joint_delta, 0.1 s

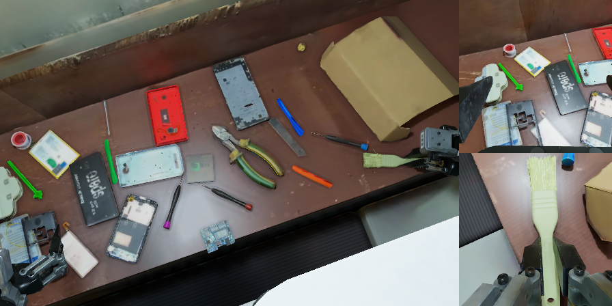R joints -121 23 47 107 12 -8 -42, 212 -352 11, 17 40 -90, 92 -39 0, 12. L joints 119 -72 -71 -135 -24 30 34, 302 325 208, 78 -24 -58, -28 -96 1, 101. Camera 116 59 1029, 22 -8 -97, -35 -94 0

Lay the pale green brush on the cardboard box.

R438522602541498480457490
